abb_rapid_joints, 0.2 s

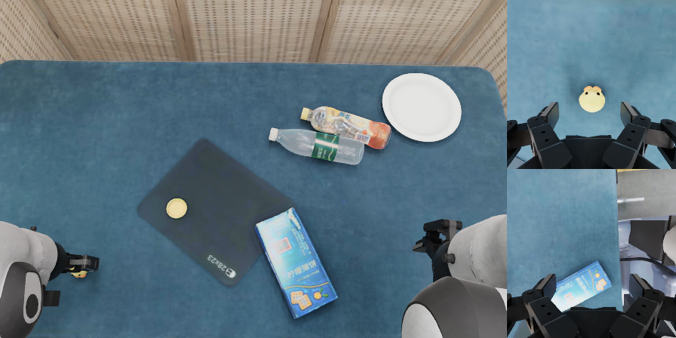R joints 1 -40 -1 -154 0 112 44, 323 -248 293, -3 1 -100, -100 -1 3, 85. L joints -10 -5 39 -172 10 168 146, 286 381 50, 2 -2 -100, -14 99 -2, 72. Camera 250 8 867, 35 3 -94, 13 -99 2
T_ROB_R: MoveAbsJ [0.8,-40.1,-0.8,-154.3,0.2,112.3,44.4], vmax, fine, tool0;
T_ROB_R: g_MoveTo 84.9;
T_ROB_L: MoveAbsJ [-9.9,-5.4,38.6,-171.5,9.6,167.7,146.2], vmax, fine, tool0;
T_ROB_L: g_MoveTo 72.3;

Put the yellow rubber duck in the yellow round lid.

T_ROB_L: MoveAbsJ [-15.1,1.3,38.5,-170.5,-5.3,171.7,155.9], vmax, fine, tool0;
T_ROB_L: g_MoveTo 72.4;
